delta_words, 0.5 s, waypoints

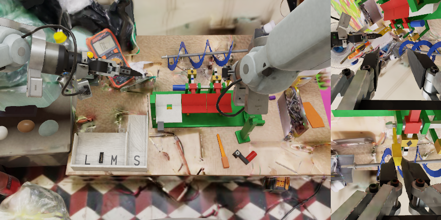R 183 701 457, -3 86 52, -100 -2 -3, 9. L -81 613 402, 87 49 12, -47 72 50, 35. Camera 844, -1 90 44, 100 1 0

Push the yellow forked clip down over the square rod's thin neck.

R down 8 near 2 tipaway 0 close 9 L right 0 tipaway 0 open 1
